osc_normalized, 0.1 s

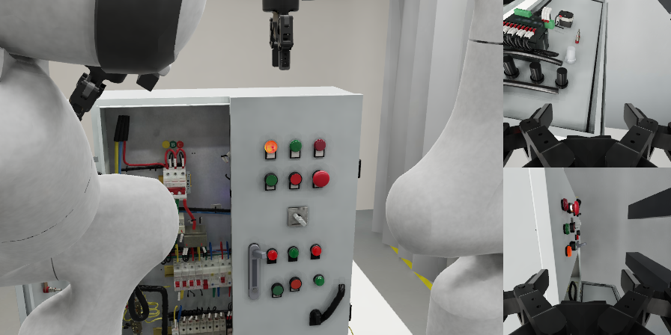R 507 -89 480, 0 -2 -100, -100 2 0, 85. L 293 302 401, 8 57 -82, -99 -3 -12, 85. Camera -502 107 547, 95 -13 -27, -13 -99 0

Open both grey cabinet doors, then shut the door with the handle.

[0.001, 0.000, 0.003, 0.000, 0.000, 0.000, -1.00, 0.000, 0.000, 0.000, 0.000, 0.000, 0.000, -1.00]
